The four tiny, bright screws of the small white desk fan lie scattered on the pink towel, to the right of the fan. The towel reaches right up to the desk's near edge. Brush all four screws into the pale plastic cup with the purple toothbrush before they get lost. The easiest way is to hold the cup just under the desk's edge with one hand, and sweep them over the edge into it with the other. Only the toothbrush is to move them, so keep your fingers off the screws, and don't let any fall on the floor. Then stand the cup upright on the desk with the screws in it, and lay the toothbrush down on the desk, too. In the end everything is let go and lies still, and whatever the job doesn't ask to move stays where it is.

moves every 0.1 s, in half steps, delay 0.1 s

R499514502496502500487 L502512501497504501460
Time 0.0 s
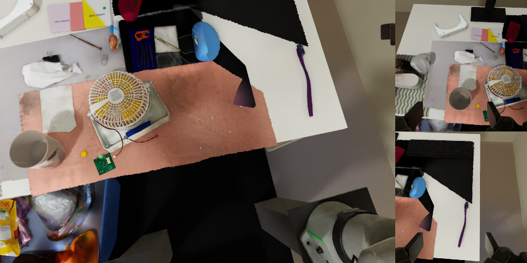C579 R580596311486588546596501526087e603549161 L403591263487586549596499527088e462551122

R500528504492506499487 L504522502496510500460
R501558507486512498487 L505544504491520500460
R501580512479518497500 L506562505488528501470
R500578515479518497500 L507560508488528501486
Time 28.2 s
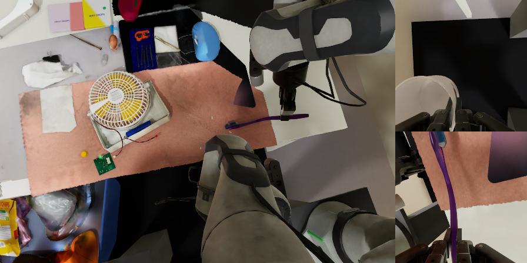C579 R559678294514583446515552584010e578531260 L529717258494598521523522405006e500553212

R498508510501500494490
R501508507
R506506505
R507502503
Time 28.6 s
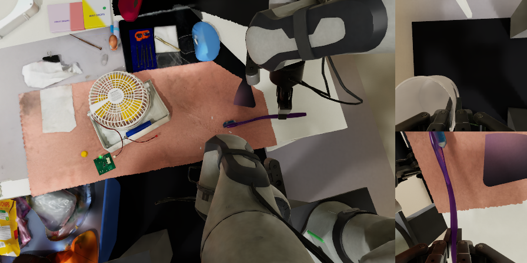C579 R558680295516583446516552584010e577532261 L529717258494597521523522405006e500552212

R506498501
R504496500
R504496500
R503496499
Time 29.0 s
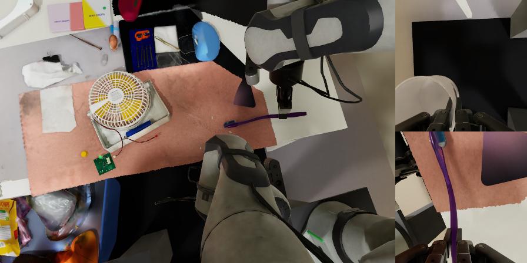C579 R559680296517582446517552584010e577532262 L529717258494597521523522405006e500552212

R503496499
R503496499
R503496499
R503496499
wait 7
R500502496
R500502496
R500502496
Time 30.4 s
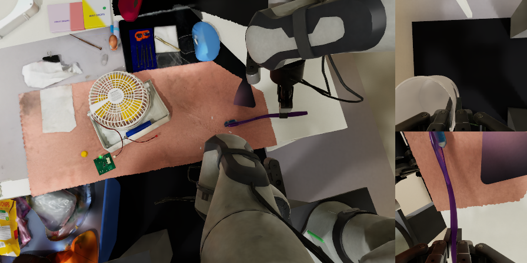C579 R559679296517582446517552584010e577532261 L529717258494597521523522405006e500552212

hold
hold
hold
hold
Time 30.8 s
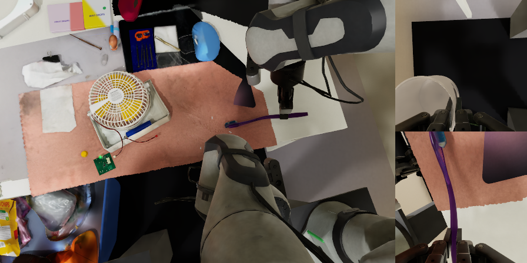C579 R559679295517582446517552584010e577532261 L529717258494598521523522405006e500552212

hold
R499504502
R499508502
R499510502
R499514502501498498490
R498516504
R498518504
R497522503
R497524503
R496526505
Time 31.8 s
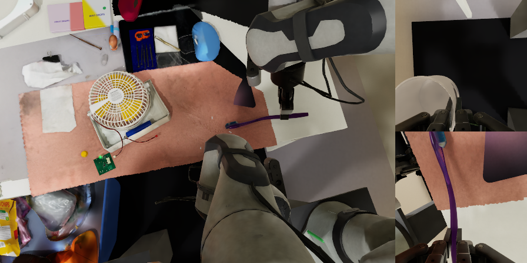C579 R559680295518582446516552584010e577532261 L529717258494598521523522405006e500553212

R500500500
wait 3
R499506493
R500512485
R501512478
R503512475
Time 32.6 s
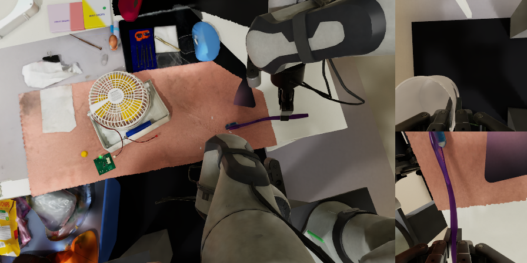C579 R560680294518582446516552584010e577532261 L529717258494598521523522405006e500553212

R503510475
R503506475
R502504477
R502504477
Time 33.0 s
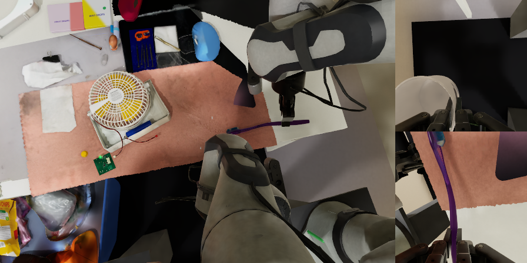C579 R561681290518582445516553584010e577531260 L529717258494598521523522405006e500553212

R500504476
R500504476
R500504476
R497502477
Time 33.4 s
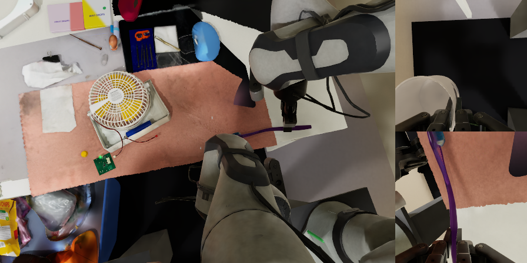C579 R562681287519582445515553584010e578530258 L529717258494598521523522405006e500553212

R497502477
R497502477
R497502477
R496502476
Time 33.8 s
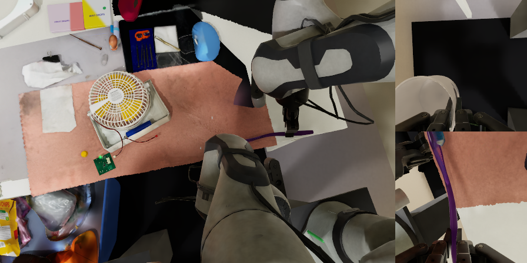C579 R563681283519582445515552584010e578529256 L529717258494598521523522405006e500553212

R496502476
R494502475504504502490
R494502475504506502490
R494502475504506502490
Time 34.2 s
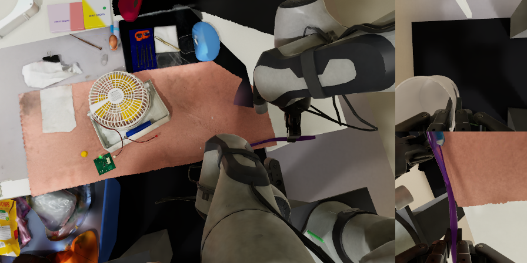C579 R564682280520582446515552584010e578528254 L529717258494598521523522405006e500553212

R492502474504506502490
R491500476501506503490
R489500475501506503490
R487500475503506503490
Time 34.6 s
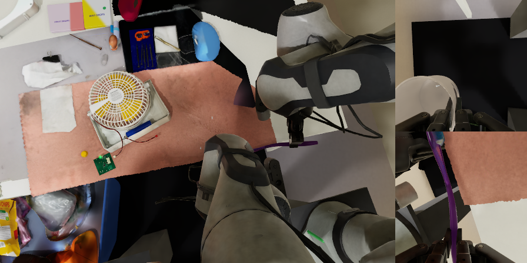C579 R565682276520582446514552584010e579527252 L529717258494598521523522405006e500553212

R486500483503506503490
R483500488503508503490
R481480498503508503490
R479462503503508503490
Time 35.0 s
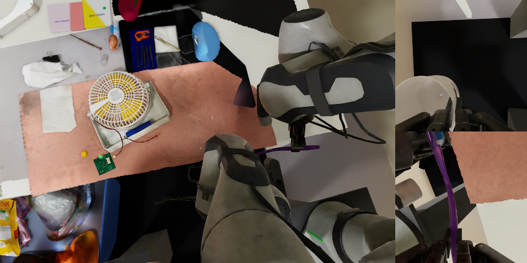C579 R566682274520582446514552584010e579526251 L529717258494598521523522405006e500553212

R465464528501508503490 L494500499
R453470545500506500490 L490500498
R439480567500506500490 L478500495
R431492580498506499490 L467500491
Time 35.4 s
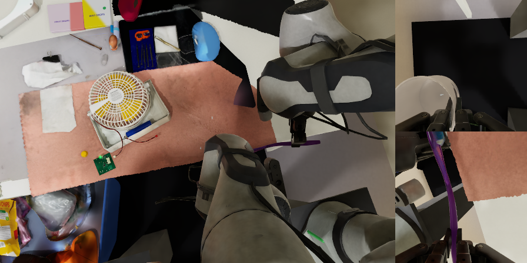C579 R564678278520583448514550586010e580525248 L529717258494598521523522405006e500553212

R435500576496506498490 L462500492
R436510579493506497490 L459500488
R438516578491506496490 L460500486
R442518575491504496490 L465498486
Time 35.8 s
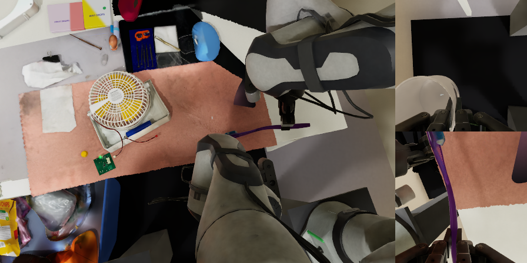C579 R557675288520584450513548587010e578527252 L525718258494598521523521405006e500553212

R446520570492504494490 L470500489
R455520561494504495490 L478500490
R463518553494504495490 L484500493
R470516546494502493490 L487500494
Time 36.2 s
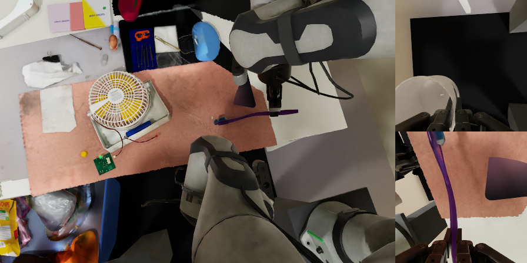C579 R551676297520584449514549586010e575531259 L522717256494598521522521405006e501552210

R476512539496502494490 L487500494
R478512534496502494490 L488502497
R481512527495502496490 L488502497
R485516524495502496490 L489502495
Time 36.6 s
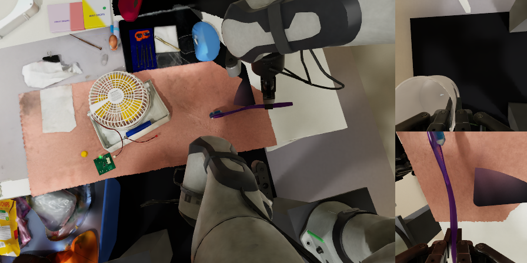C579 R548677302521584449514549586010e574534263 L521717256494598521522521405006e501552210

R487520523495502496490 L491502496
R488524521495502496490 L491502496
R489524519495502496490 L493500497
R490522517495504496490 L493500497
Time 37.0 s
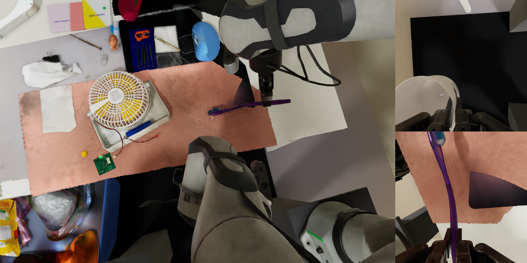C579 R547677304521584449514549586010e573535265 L520717256494598521522522405006e501552209

R492518514495504496490 L495500496
R492516512496504494490
R493512510495502496490
R493512510495502496490
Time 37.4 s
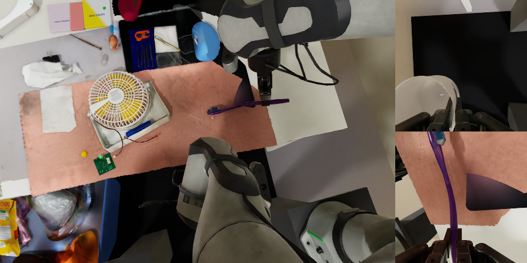C579 R547678304521583449514549586010e572536266 L520717255494598521523522405006e502553208

R493512510
R497510507
R498508504
hold
